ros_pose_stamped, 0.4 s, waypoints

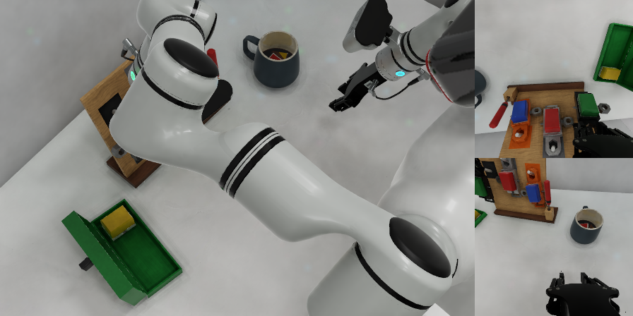R 285 -176 96, 43 14 -89, 24 -97 -3, 35. L 491 133 176, 42 6 -91, 2 100 8, 32. Camera -31 463 1079, 33 -37 -87, -75 -66 0
right_pose: {position: {x: 0.2852, y: -0.1763, z: 0.0963}, orientation: {x: -0.965, y: -0.114, z: -0.230, w: 0.044}}
right_gripper: {position: 0.0352}
left_pose: {position: {x: 0.4914, y: 0.1329, z: 0.1756}, orientation: {x: 0.020, y: 0.976, z: 0.037, w: 0.212}}
left_gripper: {position: 0.0318}

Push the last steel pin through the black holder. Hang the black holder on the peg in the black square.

right_pose: {position: {x: 0.2846, y: -0.1752, z: 0.0964}, orientation: {x: -0.967, y: -0.111, z: -0.225, w: 0.043}}
right_gripper: {position: 0.0365}
left_pose: {position: {x: 0.5092, y: 0.1353, z: 0.1656}, orientation: {x: 0.020, y: 0.976, z: 0.037, w: 0.213}}
left_gripper: {position: 0.0197}
